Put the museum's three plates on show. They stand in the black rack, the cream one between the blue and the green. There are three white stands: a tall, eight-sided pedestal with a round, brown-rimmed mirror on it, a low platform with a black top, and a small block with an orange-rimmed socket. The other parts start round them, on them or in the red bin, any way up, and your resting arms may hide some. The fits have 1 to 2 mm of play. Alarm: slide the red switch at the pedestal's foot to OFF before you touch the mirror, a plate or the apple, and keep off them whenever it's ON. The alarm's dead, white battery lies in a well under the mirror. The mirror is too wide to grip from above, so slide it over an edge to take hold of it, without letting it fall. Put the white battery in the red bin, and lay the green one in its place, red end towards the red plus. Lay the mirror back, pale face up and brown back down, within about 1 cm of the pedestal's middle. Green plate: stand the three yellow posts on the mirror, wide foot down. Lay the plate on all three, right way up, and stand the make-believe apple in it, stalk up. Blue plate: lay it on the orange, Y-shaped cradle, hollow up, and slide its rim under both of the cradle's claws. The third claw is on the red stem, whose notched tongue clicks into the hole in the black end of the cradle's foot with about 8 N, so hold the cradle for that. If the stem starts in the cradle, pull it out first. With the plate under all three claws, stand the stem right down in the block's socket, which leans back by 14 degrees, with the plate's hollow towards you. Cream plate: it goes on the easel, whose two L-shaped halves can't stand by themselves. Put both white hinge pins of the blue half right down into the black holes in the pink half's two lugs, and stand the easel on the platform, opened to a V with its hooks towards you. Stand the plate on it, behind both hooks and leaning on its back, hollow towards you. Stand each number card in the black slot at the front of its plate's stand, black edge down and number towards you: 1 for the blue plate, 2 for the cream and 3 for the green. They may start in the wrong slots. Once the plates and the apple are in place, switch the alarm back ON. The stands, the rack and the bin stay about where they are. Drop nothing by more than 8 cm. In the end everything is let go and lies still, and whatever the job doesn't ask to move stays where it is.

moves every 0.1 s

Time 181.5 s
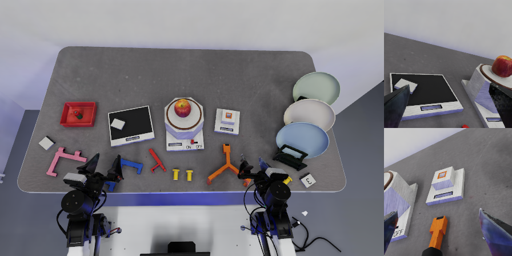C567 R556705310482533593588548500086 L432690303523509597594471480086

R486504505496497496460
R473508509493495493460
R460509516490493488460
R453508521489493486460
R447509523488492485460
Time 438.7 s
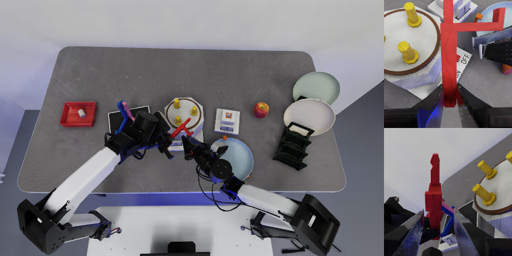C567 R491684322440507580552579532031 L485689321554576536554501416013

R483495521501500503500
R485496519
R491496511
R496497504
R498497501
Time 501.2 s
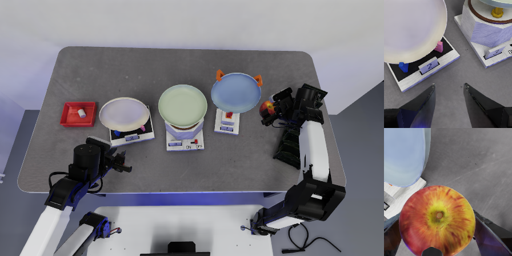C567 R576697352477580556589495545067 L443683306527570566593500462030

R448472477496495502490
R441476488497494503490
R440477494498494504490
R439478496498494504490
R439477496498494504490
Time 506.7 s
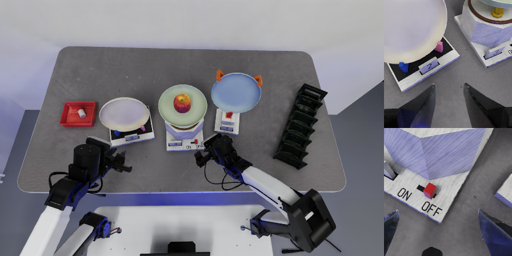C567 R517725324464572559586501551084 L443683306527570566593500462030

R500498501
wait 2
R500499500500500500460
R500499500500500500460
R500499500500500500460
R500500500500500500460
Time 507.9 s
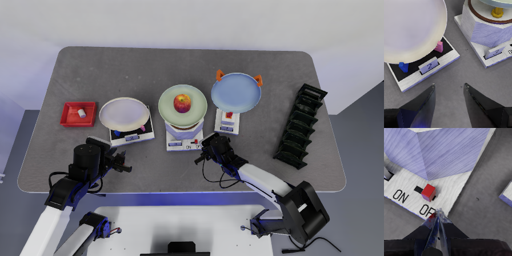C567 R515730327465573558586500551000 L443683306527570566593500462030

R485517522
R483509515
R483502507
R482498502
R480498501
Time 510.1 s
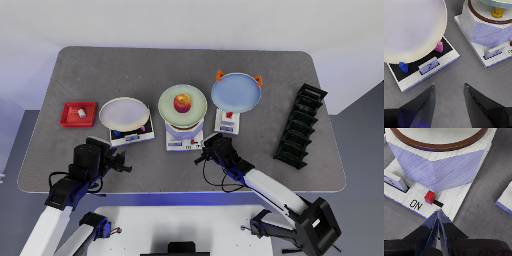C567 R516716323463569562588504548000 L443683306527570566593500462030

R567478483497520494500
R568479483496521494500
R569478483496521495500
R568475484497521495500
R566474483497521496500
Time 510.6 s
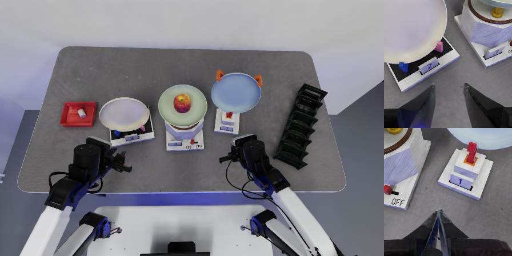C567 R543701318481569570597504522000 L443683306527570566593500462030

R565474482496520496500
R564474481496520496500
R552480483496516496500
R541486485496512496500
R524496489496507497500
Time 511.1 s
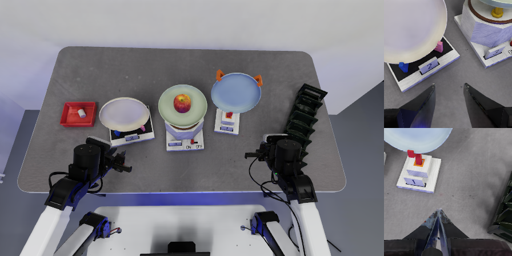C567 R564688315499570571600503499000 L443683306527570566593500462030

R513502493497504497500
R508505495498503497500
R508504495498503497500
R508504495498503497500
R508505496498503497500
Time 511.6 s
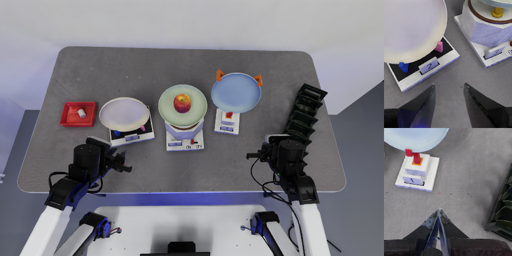C567 R564688314499571570600503498000 L443683306527570566593500462030

R508504497498503497500
R505503498499502498500
R503503498
R501502499
hold
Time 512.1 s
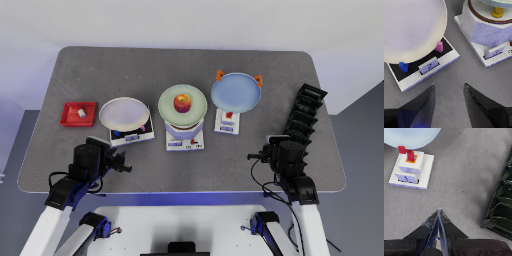C567 R566689314502572570600501496000 L443683306527570566593500462030

hold
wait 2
R500500500500500500540
R500500500500500500540
R500500500500500500540
R500500500500500500520
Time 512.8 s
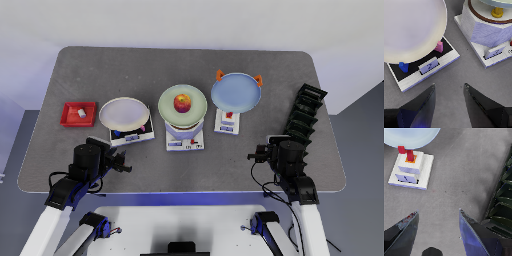C567 R566689314502572570600501496045 L443683306527570566593500462030

R500500500500500500507
hold
hold
hold
hold
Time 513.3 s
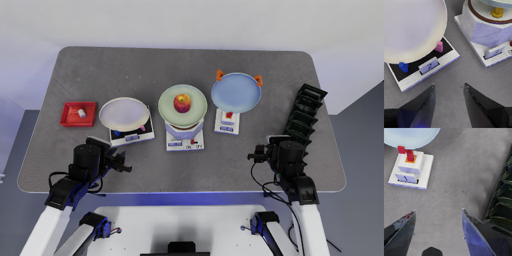C567 R566689314502572570600501496049 L443683306527570566593500462030

hold
hold
hold
hold
hold
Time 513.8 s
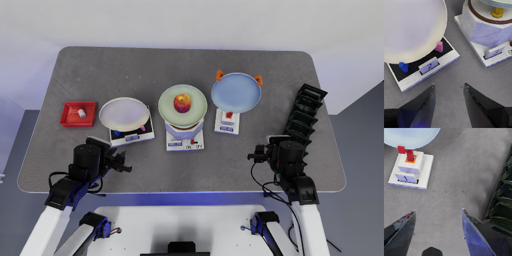C567 R566689314502572570600501496049 L443683306527570566593500462030

hold
hold
hold
hold
hold
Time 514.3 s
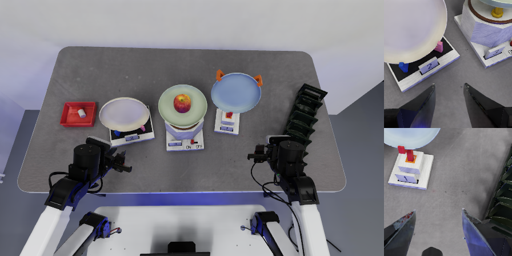C567 R566689314502572570600501496049 L443683306527570566593500462030

done
